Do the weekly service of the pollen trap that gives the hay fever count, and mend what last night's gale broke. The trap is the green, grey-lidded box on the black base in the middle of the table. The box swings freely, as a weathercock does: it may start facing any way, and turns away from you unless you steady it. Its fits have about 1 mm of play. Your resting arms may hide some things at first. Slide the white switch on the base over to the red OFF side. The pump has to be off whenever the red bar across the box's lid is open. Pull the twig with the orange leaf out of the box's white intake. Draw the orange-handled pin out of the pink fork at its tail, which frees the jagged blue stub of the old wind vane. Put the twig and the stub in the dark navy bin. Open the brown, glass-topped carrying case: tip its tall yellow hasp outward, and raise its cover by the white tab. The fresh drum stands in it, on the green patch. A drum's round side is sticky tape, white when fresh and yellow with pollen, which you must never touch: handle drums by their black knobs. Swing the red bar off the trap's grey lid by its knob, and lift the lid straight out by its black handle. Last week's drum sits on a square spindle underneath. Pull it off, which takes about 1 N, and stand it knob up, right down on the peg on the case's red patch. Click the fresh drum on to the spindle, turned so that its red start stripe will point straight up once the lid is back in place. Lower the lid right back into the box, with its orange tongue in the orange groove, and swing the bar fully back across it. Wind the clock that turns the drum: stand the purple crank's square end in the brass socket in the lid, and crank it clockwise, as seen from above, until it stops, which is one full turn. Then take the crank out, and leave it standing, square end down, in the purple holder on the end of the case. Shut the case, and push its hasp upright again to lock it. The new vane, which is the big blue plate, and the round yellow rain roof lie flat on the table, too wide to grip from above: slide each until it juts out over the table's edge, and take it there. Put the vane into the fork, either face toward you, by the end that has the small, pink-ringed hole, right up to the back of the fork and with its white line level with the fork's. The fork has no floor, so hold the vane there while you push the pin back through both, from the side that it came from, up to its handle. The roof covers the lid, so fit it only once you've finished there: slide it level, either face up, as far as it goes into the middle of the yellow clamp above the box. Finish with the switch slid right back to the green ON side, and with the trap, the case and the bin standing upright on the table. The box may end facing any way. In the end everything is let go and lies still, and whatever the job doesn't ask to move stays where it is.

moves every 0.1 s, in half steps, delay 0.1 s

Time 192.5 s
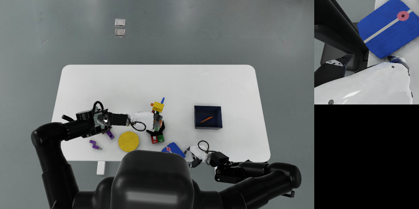C568 R531802294443577472487525596061e604706265 L480770328501600498600499499014e403688294

R497500492
R497500492500496498500 L498502500
R497500492
R498500494
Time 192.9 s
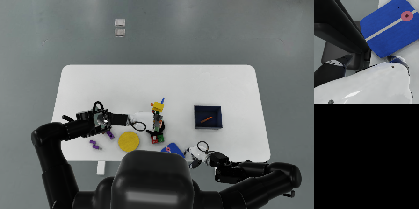C568 R531802293444577470485525595061e604706265 L480770328501600498600499499014e403688294

R498500496
hold
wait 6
R493500491500490500500 L500500498498500500521
R488500481500484500500 L498500498498500500521
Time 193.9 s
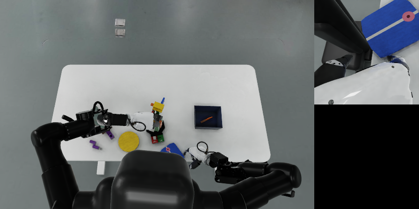C568 R530802292445578469483526595062e604706265 L480770328501600498600499499015e403688294

R484498479500482500500 L498500498500500500525
R482498479500480500500 L500500500500498500518
R480498482500480500500 L502500498500500500509
R482498481500482500500
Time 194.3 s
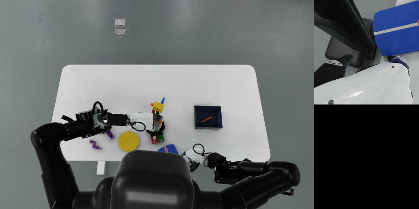C568 R527802288450578462470526592062e603706267 L479770328500600498600500499038e402688294

R480498482500482502500
R478498482498482500500
R483500487500484500500 L500486498
R485498493500488500500 L498474500498498498500
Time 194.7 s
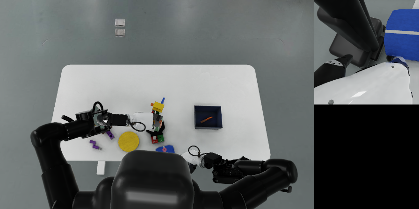C568 R524802284455577455459526587062e602707269 L479770328500600498600500499039e402688294

R487500493500490500500 L496466504
R490500495500492500500 L496472504
R487500493500488500500 L497486516495488492500
R483500493500486500500 L498496526489476487500
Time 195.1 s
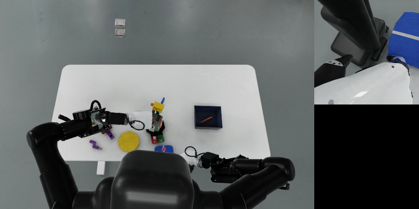C568 R521802282459577452452526584062e601708271 L479766328502600496600498501039e401685293

R488500497500490500500 L496504522491480491500
R494500499 L496508520491482493500
L494508525489478489500
L494510523491480489500
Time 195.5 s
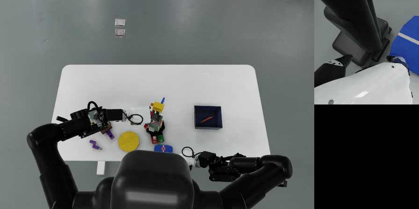C568 R519802281461577450448526581062e600709272 L478766333511599490598491517039e399688293

L492510521491480489500
L490508523489478487500
L490508523489480489500
L488510523489480489500
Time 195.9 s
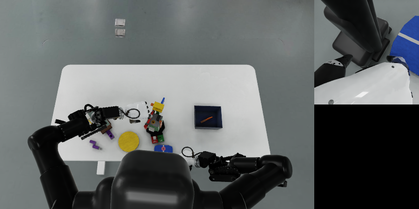C568 R519802281461577450447526581062e600709272 L477768338521597485593484532039e398692292

L488508523489480489500
L486510521489480489500
L488510523489480489500
L488510523489478487500
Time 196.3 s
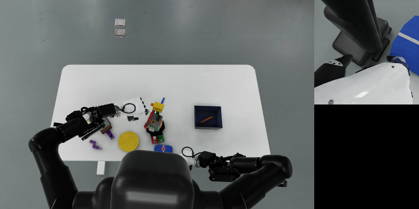C568 R519802281461577450448526581062e600709272 L474769342531593482586480547039e397696291

L490508521489480489500
L490510521489480489496
L492510525489478487500
L492512521489480489500
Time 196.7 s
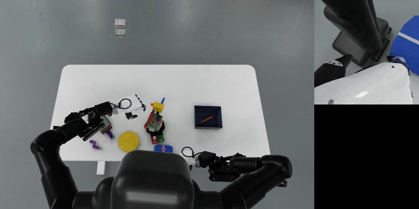C568 R519802281461577450448526581062e600709272 L472770347543588480576477561039e397700290

L498510522489478489500
L502510526489476487500
L504510520489482489500
L509510515489484491500
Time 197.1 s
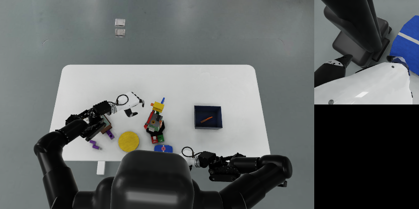C568 R519802281461577450448526581062e600709272 L471772352553583481563476574039e398704289

L518508519491482489500
L522510520489480489500
L513508511493488493500
L517504507496492494500
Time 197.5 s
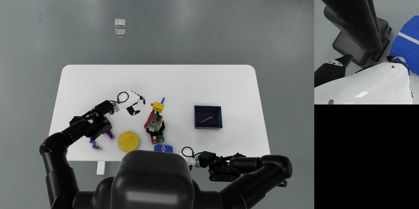C568 R519802281461577450448526581062e600709272 L474774356561578483552477583039e401708289

L519502512493488493500
L523504512493490493500
L519506510496490494500
L517504509496490494500
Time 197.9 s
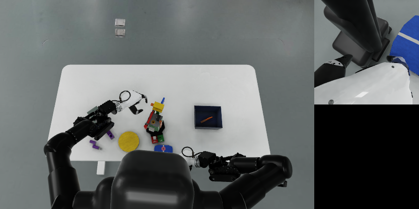C568 R519802281461577450448526581062e600709272 L477775359565574485544479587039e404710290

L517502507496492494500
L510500505498496496500
L510500505498496496500
L511500507498494496500
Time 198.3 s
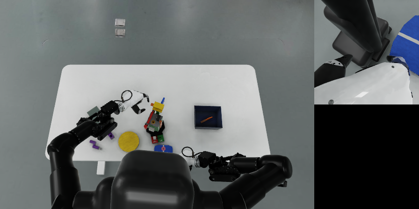C568 R519802281461577450448526581062e600709272 L480775360568572487540479590039e406712290

L512502505498496496500
L512500505498496496500
L510500505498496498500
L510500505498496498500
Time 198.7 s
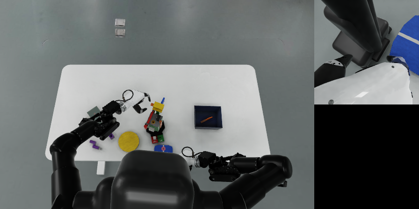C568 R519802281461577450448526581062e600709272 L482776361570571488536480591039e408713290

L508498505
L508498503498496498500
L506498505
L510498503498498496500
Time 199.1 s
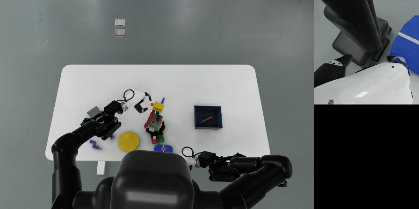C568 R519802281461577450448526581062e600709272 L483776361570570488534481592039e409713291

L508498503
L506500503
L506500503498496498500
L508498503
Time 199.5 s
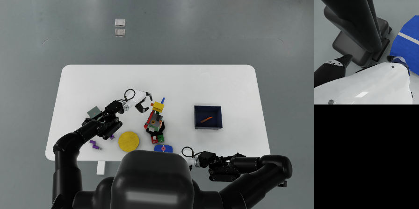C568 R519802281461577450448526581062e600709272 L484776362571569489532482593039e411714291

L510498501
L508498503500498496500
L506498505
L506500503498496498500
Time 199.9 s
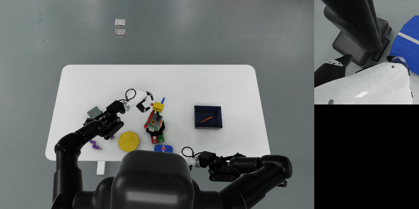C568 R519802281461577450448526581062e600709272 L485776363572568489531482593039e411714291

L504500502
hold
hold
hold
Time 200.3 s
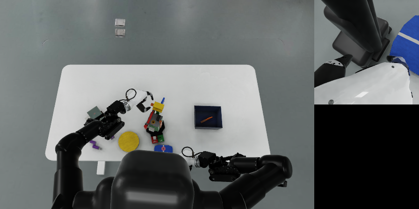C568 R519802281461577450448526581062e600708273 L486776363573568490529482594039e412715291

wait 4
R502482504502498498500
R503466508504494496500
R478468526509484489500
R459480539513476483500
R439484543515470485500
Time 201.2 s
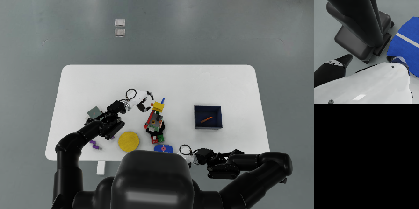C568 R518798284472582450444528578062e598706276 L486776363573568490529482594039e412715291

R435486543515472487500
R431492542511480491500
R431496540507486493500
R450498526504490496500
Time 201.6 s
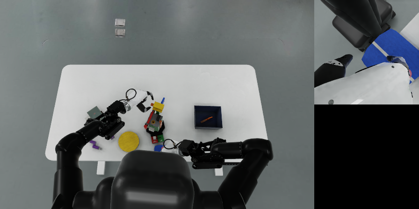C568 R506796293488588454434528570062e586709288 L486776363573568490529482594039e412715291

R448500526
R440506531
R448504524
R469514511
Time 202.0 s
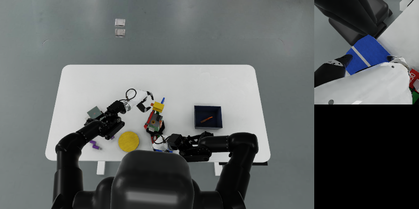C568 R496797299491589455433528568062e575712294 L486776363573568490529482594039e412715291

R482526505
R496524500
R504518498
R514510501
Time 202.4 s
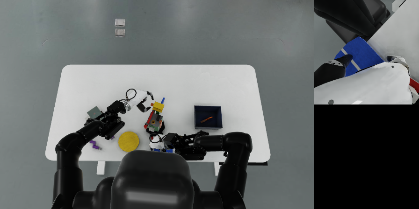C568 R493801301491589455432527568062e572714295 L486776363573568490529482594039e412715291

R520504502
R524500504
R524500504
R527500506
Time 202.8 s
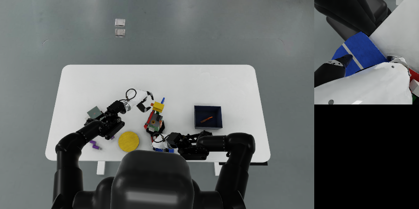C568 R497802302491589455432528568062e574713294 L486776363573568490529482594039e412715291

R527500506
R516500503
R514500501
R514498501
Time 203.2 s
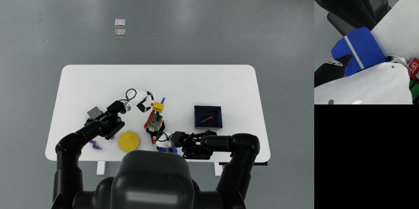C568 R501802303491589455432528568062e577712293 L486776363573568490529482594039e412715291

R516498503e510486499
R510500501
R508500499
R510498499
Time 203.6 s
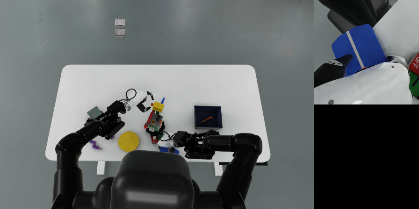C568 R504802303491589455432528568062e579710293 L486776363573568490529482594039e412715291

R514498499
R512500499
R506500500
hold
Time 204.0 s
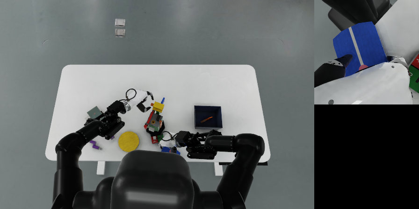C568 R506802303491589455432528568062e580709292 L486776363573568490529482594039e412715291

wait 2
R506500496
R511500493
R506492496
R494482500
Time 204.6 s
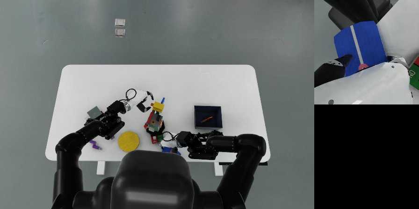C568 R507802303491589455432528568062e582708292 L486776363573568490529482594039e412715291

R498454520504500504500
R507432536511498507500
R512440553517498509500
R509458563521496510500
